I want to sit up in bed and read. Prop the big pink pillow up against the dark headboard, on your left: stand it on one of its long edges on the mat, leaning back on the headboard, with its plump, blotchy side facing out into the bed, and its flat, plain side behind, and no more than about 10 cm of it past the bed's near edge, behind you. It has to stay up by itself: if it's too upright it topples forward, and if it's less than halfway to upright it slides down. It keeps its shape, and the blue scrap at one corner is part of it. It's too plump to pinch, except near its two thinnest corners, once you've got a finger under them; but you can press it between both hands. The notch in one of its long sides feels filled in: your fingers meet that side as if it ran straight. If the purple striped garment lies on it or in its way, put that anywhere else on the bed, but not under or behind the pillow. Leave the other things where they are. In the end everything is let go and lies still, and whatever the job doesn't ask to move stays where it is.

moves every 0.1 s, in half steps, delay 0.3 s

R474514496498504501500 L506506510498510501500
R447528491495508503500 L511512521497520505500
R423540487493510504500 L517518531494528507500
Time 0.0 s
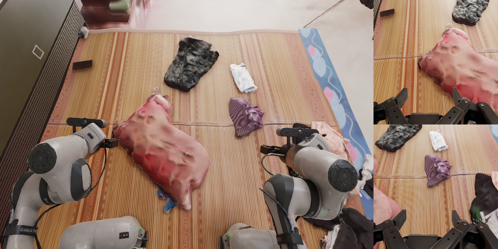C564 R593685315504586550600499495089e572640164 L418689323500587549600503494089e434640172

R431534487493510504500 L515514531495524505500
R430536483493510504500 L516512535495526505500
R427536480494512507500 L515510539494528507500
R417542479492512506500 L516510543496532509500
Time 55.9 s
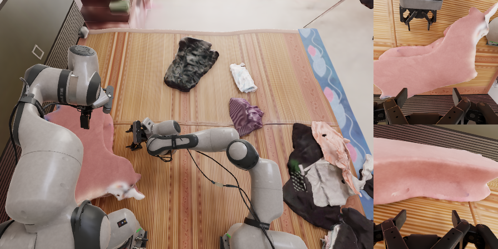C564 R414766354413549498489484598089e563691307 L396687343468593481513484402089e435612238

hold
hold
hold
R514502503500498500500 L478514488500496498500
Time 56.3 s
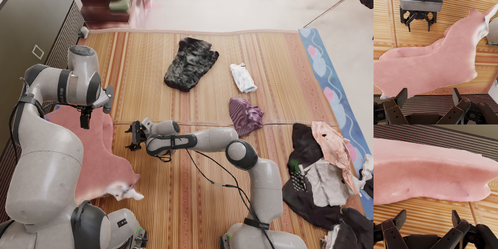C564 R413766353413549498489484598089e562691307 L396687343468593481513484402089e435612238

R524506504498498501500 L454528478503494497500
R536508505 L432540467505492495500
R536508503496496501500 L441534471503494495500
R542512496495494503500 L440534467503494495500
R546514491493492502500 L440534467505494495500
R549514487493492504500 L433540463506494493500
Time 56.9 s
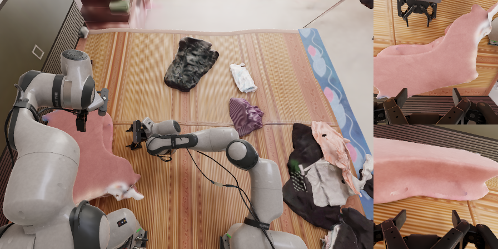C564 R414766355413550499490484598089e563690307 L390691341470594481515485402089e435612237

R539510485493492504500 L448532468505496495500
R539510485492492506500 L446534468505496495500
R537508484492492506500 L444536467505496495500
R541508485492492508500e549518502 L435540465505494495500
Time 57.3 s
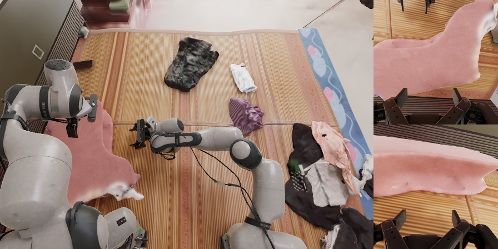C564 R419768357414550498489485598089e567690308 L380697336474595483518487403089e435612235

R533504485492494508500 L448532470505496495500
R534502486492494508500 L446534470505496495500
R534500486492492508500 L444536469505496495500
R539500485492492508500 L436540467505494495500
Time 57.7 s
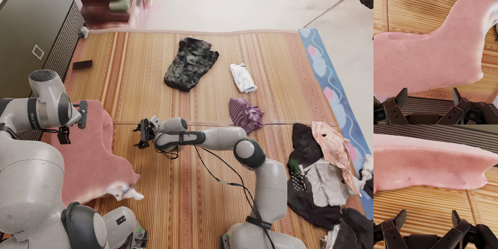C564 R424770357414550496488488598089e570691308 L370702331477596485521490403089e434612234

R533498485494492509500 L449532473503496495500
R534498486494492509500 L445534474503496495500
R535498484493492511500 L442538475504496493500
R537498484491492510500 L433546473504494493500
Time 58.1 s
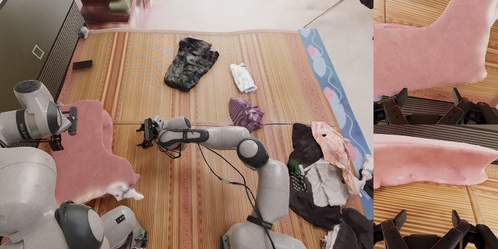C564 R429771358414550494487490599089e574691308 L361707326479597487523492403089e433612234

R531496485493494511500 L443540480501496494500
R530496487493494511500 L441542481501496494500
R531496485493494511500e540514496 L439544481504496493500
R534498486491492512500e542514496 L430548476504494493500
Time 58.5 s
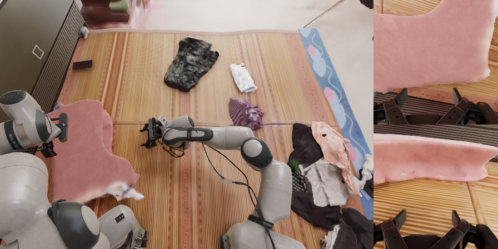C564 R434773358414550491485492599089e578691308 L351713320482598490526494404089e431612234

R530496487493494511500 L443542482502496492500
R534496488494492509500 L439544481502496492500
R536498486494492509500 L436544482502496492500
R539500485494492509500 L427548478504494493500
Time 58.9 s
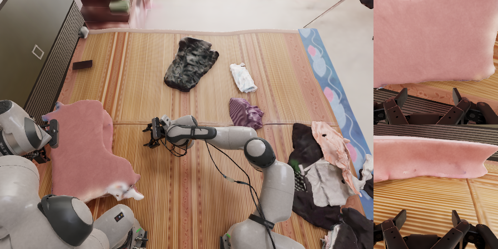C564 R438773359413548489485494599089e581692308 L343717317485599492529496404089e428612236

R533500485494494507500 L438540484501496494500
R534502486494494509500 L434540483501496494500
R535504484494492509500 L430542484502496492500
R539506485494492509500e536508495 L420546482502494492500
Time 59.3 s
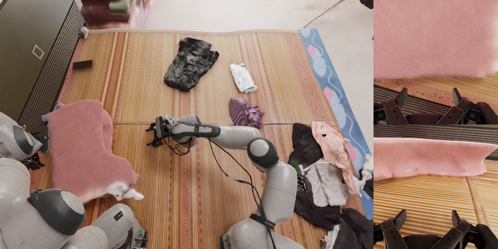C564 R442774359413547487484496599089e584692307 L334723312488599494531498405089e423612238

R534504486496494509500e530506495 L431540487501496494500
R534504486496494507500 L429544486501496494500
R536504486497492505500 L427548488502496492500
R539504485495490505500 L419554484502494490500
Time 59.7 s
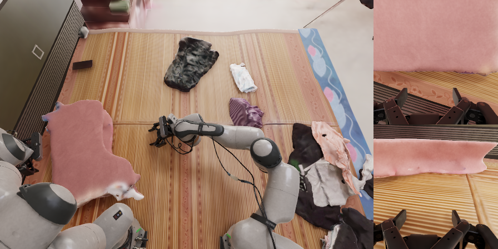C564 R447775360412546486483498599089e587692307 L326728307491600496534500406089e418613241

R534502486495492505500 L433544489500496492500
R526498486497494505500 L444560494500496494500
R516496485499494504500 L456576501500498494500
R508496484499494504500e509494498 L462594505500498492500
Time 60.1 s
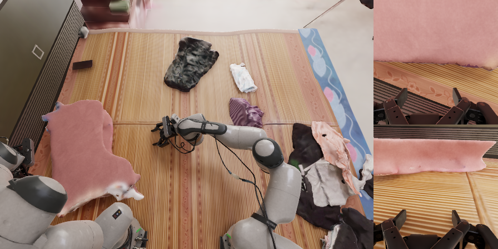C564 R450776360412544484482500598089e589692306 L317734303494600499537501407089e411614245

R507496481499494504500 L468580504500498492500
R507496481499492504500 L472586505498498493500
R508498485500494502500 L476590506498498493500
R509498490 L479586509
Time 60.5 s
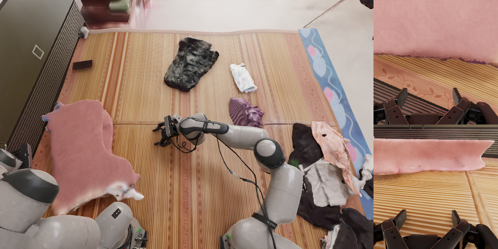C564 R452776360411543484482501598089e591692306 L312743301497600500539502408089e404617249

R507498496 L489594512
R505498497 L496598516
Re496486501 L498582516
Re494484500 L515560522
